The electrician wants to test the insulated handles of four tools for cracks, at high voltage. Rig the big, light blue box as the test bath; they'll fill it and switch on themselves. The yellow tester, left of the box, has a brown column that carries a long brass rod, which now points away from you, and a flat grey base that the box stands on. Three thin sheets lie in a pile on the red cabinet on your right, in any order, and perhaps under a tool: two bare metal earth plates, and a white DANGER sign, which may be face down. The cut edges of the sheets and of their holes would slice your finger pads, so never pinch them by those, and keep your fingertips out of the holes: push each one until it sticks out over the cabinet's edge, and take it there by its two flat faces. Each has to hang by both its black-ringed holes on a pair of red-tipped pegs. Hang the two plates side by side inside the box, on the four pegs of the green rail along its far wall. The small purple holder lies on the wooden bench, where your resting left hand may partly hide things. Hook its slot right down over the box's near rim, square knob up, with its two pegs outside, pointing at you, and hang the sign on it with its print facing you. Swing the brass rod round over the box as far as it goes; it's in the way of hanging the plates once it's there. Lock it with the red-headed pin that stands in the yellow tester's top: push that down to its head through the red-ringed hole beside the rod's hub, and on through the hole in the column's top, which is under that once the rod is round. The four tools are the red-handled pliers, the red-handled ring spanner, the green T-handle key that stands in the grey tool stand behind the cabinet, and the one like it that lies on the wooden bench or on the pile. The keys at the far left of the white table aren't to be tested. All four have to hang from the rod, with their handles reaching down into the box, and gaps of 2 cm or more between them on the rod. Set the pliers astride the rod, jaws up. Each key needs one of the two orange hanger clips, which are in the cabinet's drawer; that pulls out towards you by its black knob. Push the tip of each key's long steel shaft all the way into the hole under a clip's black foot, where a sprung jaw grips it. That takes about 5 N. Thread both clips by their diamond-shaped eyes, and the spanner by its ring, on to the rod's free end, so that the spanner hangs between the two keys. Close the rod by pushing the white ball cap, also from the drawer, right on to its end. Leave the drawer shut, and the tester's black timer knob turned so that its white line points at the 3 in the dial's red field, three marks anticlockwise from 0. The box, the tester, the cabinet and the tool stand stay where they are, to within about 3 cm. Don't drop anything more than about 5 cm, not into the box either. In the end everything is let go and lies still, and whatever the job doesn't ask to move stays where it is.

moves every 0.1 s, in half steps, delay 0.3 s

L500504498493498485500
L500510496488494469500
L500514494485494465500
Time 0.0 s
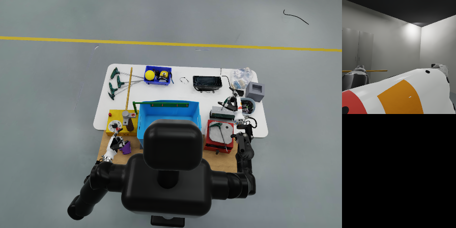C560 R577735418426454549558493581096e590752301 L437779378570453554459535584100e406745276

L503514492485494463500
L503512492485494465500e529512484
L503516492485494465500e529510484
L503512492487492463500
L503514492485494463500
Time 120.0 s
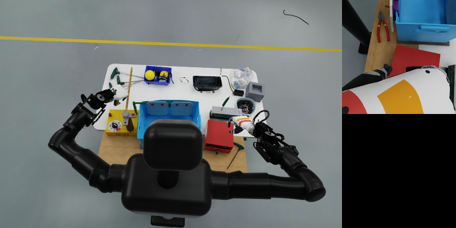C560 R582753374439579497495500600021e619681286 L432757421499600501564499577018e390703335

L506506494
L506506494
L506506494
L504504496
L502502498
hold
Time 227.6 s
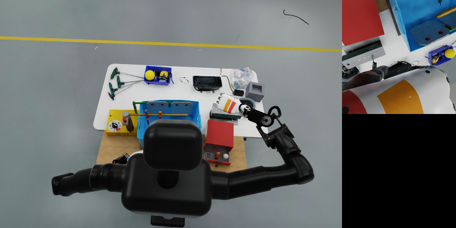C560 R565728396476591534411465529037e619688300 L474802344581557486499526597017e389733297

R461442481519502511500 L541478489481492481490
R461446479519502511500 L540476497483492481490
R454436471523504514505 L553458510481504483490
R446426464527506516505 L567440517477516482490
R466456473515504509500 L540424525481514481490
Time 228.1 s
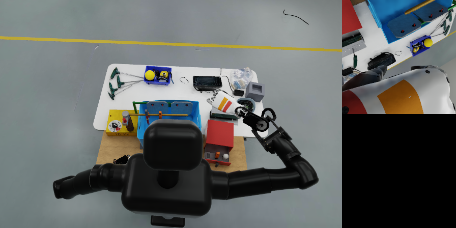C560 R554713393468581549415453523039e619686296 L482797341590541486496541591017e390735296

R489490489 L507422519479510480490
L489450509485506489490e473458544
L485452509487500491490e469448536
L481436513483496487490
L483446509487496487490
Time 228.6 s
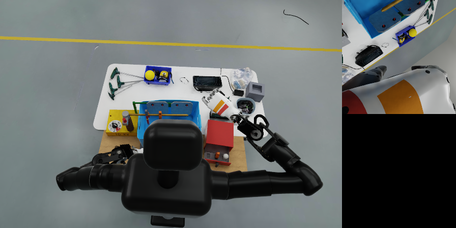C560 R546702388463571560420443519041e619684291 L491782342594519471512560579017e391735304

L490450505485494485490
L495438508481492481490e479452512
L497448508485492485490e481452519
L499446520491492487490
L509438519485492483490
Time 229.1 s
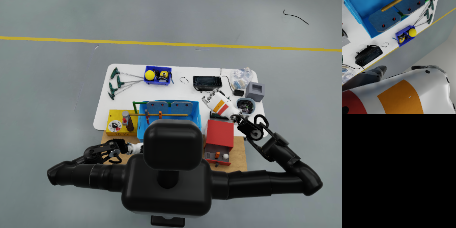C560 R546702388463571560420443519041e619684291 L489767344597500474519570569017e385725308

L511444517487492485490
L519448517487494485490e500486524
L528442522485494483490e505490534
L528440530489494483490
L538446527485498485490
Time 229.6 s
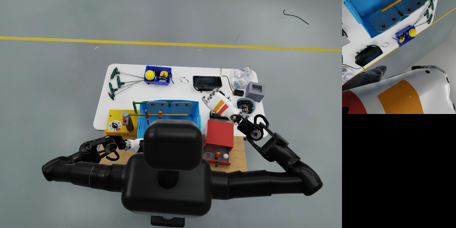C560 R546702388463571560420443519041e619684291 L491752347597482483524577560017e383719311

L546450525483500485490
L552446526485500485490e528508560
L537464517491500489490e517488547
L539464521492502493490
L550464524482504493490
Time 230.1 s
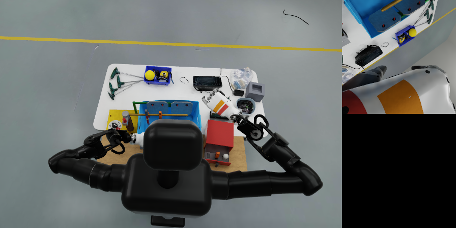C560 R546702388463571560420443519041e619684291 L500739353594467491533582547017e387721320

L563458523481506491490
L543470513488504493490e530486550
L543472513486504495490e530476550
L552466532480500497490
L558466528478502494490
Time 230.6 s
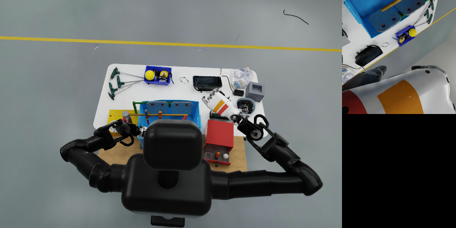C560 R546702388463571560420443519041e619684291 L511732359592460496539586534017e395723333

L558468526476502494490e552486552
L559470536474498496490e552476552
L550472536482496499490
L545474537480494499490
L545476545474492498490
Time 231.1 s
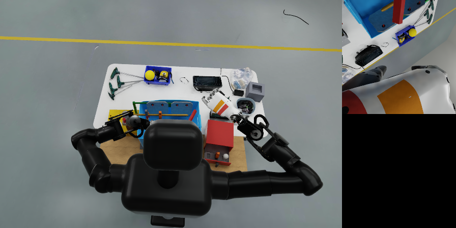C560 R546702388463571560420443519041e619684291 L523726366590457505542590514017e406720345

L539478539478492498490e538476529
L535480543480490499490e534470527
L534476557480486499490
L532480551482488497490
L533480547482490495490
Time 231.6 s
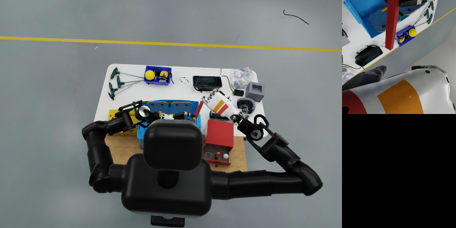C560 R546702388463571560420443519041e619684291 L534721377589460522542591498017e417717353

L530478552480488495490e537478517
L529478546482488495490e533474516
L518482531492492497490
L516486521492496495490
L518484521490496493490
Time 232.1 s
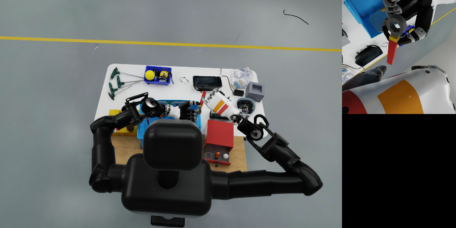C560 R546702388463571560420443519041e619684291 L541717391584463540546588486017e426713357

L519484519491496491490
L515488513492498493490e516482507
L513490511494498496490e510476507
L509484513498496496490
L507488511
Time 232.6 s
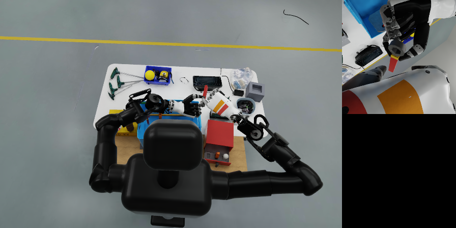C560 R546702388463571560420443519041e619684291 L544714398580463547550584481017e431712358

L509492509496498498490
L509490509496498496490
L510492507
L506494502e504486502
L504494498e500486502
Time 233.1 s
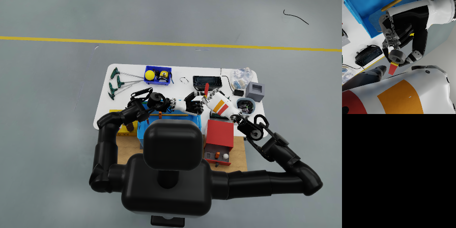C560 R546702388463571560420443519041e619684291 L546712401578463551553582479017e433709359

L500492502
L500494502
hold
hold
hold
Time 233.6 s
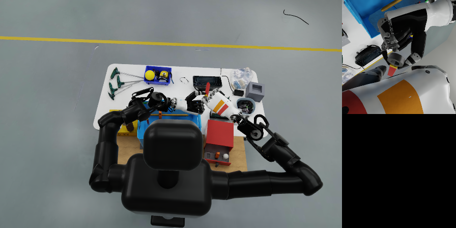C560 R546702388463571560420443519041e619684292 L547712401577462551554582479017e434708360

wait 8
R497510508504496498500
R495518514508492499500
R495522516508494501500
R497518512506496500500
R495516510504496500500
R497514510504496500500
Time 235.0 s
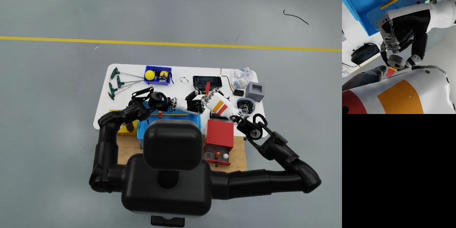C560 R546704389462568562419443513041e620685294 L547711402577462551554582479017e434708360

R497514510504496500500
R497514510504496500500
R498512506502498500487
R500508502500500500487
R500506502498500500463
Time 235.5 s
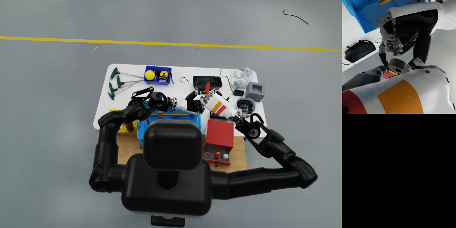C560 R545707392460565565418443507041e620687298 L547711402577462551554582479017e434708360

R498506502498500500467
R498504500498500500474
R500504500500500500474
R500504500500500500474
hold
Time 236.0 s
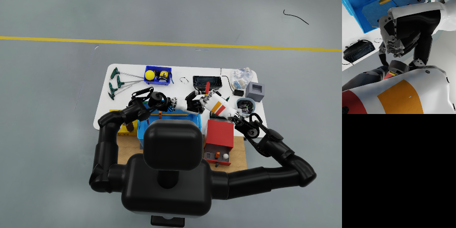C560 R544708393460565565418443506031e620688299 L547711402577462551554582479017e434708360

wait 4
L498500500498500498518
L494500500498500498518
L494500500500500500519
L494504504500498502512
L486510497500498500507
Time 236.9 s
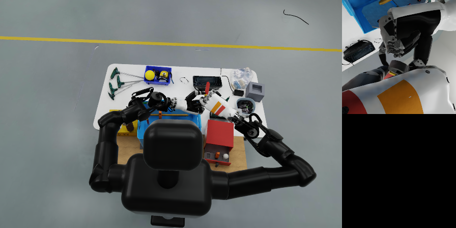C560 R544708393460565565418443506031e620688299 L547711401577462551554581479019e434708360

L477514492
L474518494e472498496
L482514499e482492499
L486510501
L486510499
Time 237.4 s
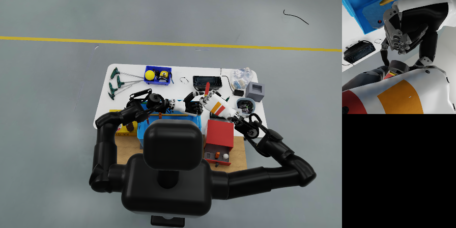C560 R544709393460565565418443507031e620688299 L544712399577461550555581479030e431709359

L486514497
L486514497
L486514499
L486514499
L490514501
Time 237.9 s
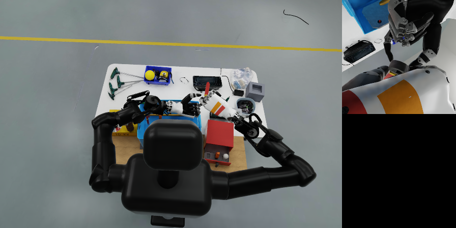C560 R544709393460565565418443506031e620688299 L542713397577460550555581479030e427708359

L494512502
L496510504
L496510504
L496510504
L498510504
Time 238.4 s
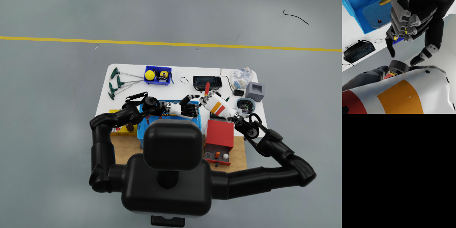C560 R544709393460565565418443506031e620688299 L540713397577461551555581479030e425709358

L498506504
L498504502
hold
hold
hold
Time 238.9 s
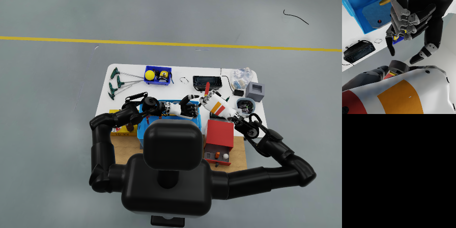C560 R544709393460565565418443506031e620689300 L539714397577461551555581479031e424709358

hold
R493506512490502503490 L472500502500496500500
R488514521479504509490 L442498504498490500500
R482516525477504508490 L425496509498486500500
R482518523477504508490 L423498510500488500500
R482516521479504509490 L423500510500488500500
R485518519479504509490 L425498511498486500500
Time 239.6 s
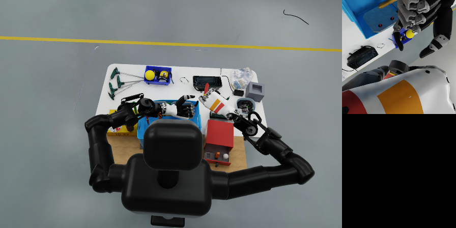C560 R543711396460570559420442514031e619689302 L532714397575462554556581481031e418709356

R485518513479504511490 L425498509498486500500
R487518507479506512490 L423498506500486500500
R490518505479506511490 L423500508500486500500e447504456
R490516501479506512490 L423500508500486500500e451504454
R490516497479506512490 L423510504498486502500
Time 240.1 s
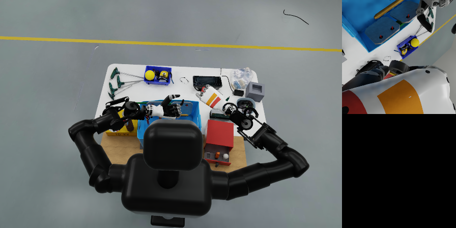C560 R540715400456576547427439530031e618692308 L514714398569462562557581486031e404708348

R492516495479506512490 L425506505498486500500
R492518495481506513490 L425504507500486500500
R492520495481506513490 L423504506500486500500
R492524495479506512490 L425502505500486500500
R492528495479508512490 L425504505500486502500
